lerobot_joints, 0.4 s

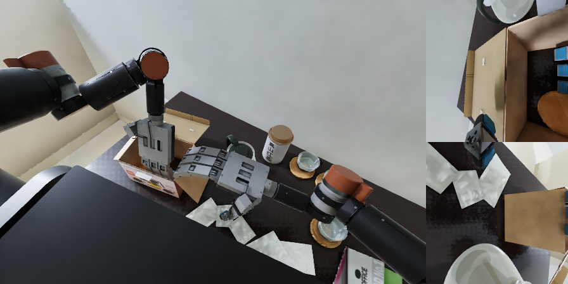R joints -42 106 18 -40 -20 -42 60, 348 124 93, -8 23 -97, -53 -84 -16, 142, tips -101 -34 149, -169 -206 122, -141 -227 118, -110 -244 117. L joints -149 -68 -39 77 -78 -121 -51, 466 368 118, 85 4 -53, -41 -58 -70, 139, tips -105 38 147, -154 201 130, -125 218 129, -92 229 130. Torso joints 505. Base. Head 24 52. Camera 124 25 682, 56 26 -79, 41 -91 0
{"right_j1.pos": -42.0, "right_j2.pos": 106.2, "right_j3.pos": 18.5, "right_j4.pos": -39.8, "right_j5.pos": -20.4, "right_j6.pos": -42.2, "right_j7.pos": 60.3, "right_grip.pos": 100, "right_thumb_x.pos": -101.0, "right_thumb_y.pos": -33.8, "right_thumb_z.pos": 149.5, "right_index_x.pos": -168.6, "right_index_y.pos": -206.5, "right_index_z.pos": 121.9, "right_middle_x.pos": -140.6, "right_middle_y.pos": -226.9, "right_middle_z.pos": 117.9, "right_ring_x.pos": -110.4, "right_ring_y.pos": -244.2, "right_ring_z.pos": 116.9, "left_j1.pos": -149.1, "left_j2.pos": -67.8, "left_j3.pos": -39.2, "left_j4.pos": 76.6, "left_j5.pos": -78.3, "left_j6.pos": -121.1, "left_j7.pos": -50.6, "left_grip.pos": 96, "left_thumb_x.pos": -105.1, "left_thumb_y.pos": 37.8, "left_thumb_z.pos": 146.5, "left_index_x.pos": -154.5, "left_index_y.pos": 201.0, "left_index_z.pos": 129.6, "left_middle_x.pos": -124.5, "left_middle_y.pos": 217.8, "left_middle_z.pos": 128.5, "left_ring_x.pos": -91.7, "left_ring_y.pos": 229.3, "left_ring_z.pos": 129.5, "t1.pos": 505.0, "forward.pos": 0.0, "left.pos": 0.0, "turn_left.pos": 0.0, "pan.pos": 23.9, "tilt.pos": 51.9}

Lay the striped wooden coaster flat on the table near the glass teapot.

{"right_j1.pos": -42.0, "right_j2.pos": 106.2, "right_j3.pos": 18.5, "right_j4.pos": -39.8, "right_j5.pos": -20.4, "right_j6.pos": -42.2, "right_j7.pos": 60.3, "right_grip.pos": 100, "right_thumb_x.pos": -101.0, "right_thumb_y.pos": -34.4, "right_thumb_z.pos": 149.3, "right_index_x.pos": -168.2, "right_index_y.pos": -206.0, "right_index_z.pos": 122.3, "right_middle_x.pos": -140.0, "right_middle_y.pos": -226.0, "right_middle_z.pos": 118.6, "right_ring_x.pos": -110.2, "right_ring_y.pos": -244.0, "right_ring_z.pos": 117.1, "left_j1.pos": -148.9, "left_j2.pos": -67.2, "left_j3.pos": -39.2, "left_j4.pos": 76.9, "left_j5.pos": -78.5, "left_j6.pos": -121.0, "left_j7.pos": -50.0, "left_grip.pos": 98, "left_thumb_x.pos": -104.8, "left_thumb_y.pos": 38.2, "left_thumb_z.pos": 146.5, "left_index_x.pos": -154.0, "left_index_y.pos": 200.2, "left_index_z.pos": 130.1, "left_middle_x.pos": -124.2, "left_middle_y.pos": 217.3, "left_middle_z.pos": 128.9, "left_ring_x.pos": -91.3, "left_ring_y.pos": 228.7, "left_ring_z.pos": 129.8, "t1.pos": 505.0, "forward.pos": -0.1, "left.pos": 0.0, "turn_left.pos": 0.0, "pan.pos": 23.8, "tilt.pos": 52.0}
